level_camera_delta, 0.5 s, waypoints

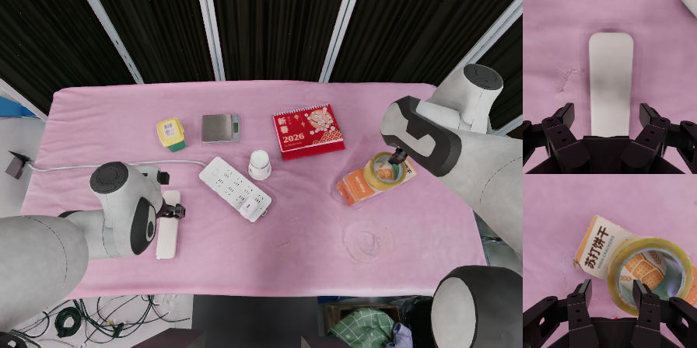R 389 742 344, -1 100 0, -63 0 -77, 47. L -278 823 179, 0 100 -1, 100 0 1, 75. Camera 873, 0 94 35, 100 0 0

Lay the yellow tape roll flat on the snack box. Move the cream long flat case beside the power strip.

R500438496499499499501 L504433491500499500501
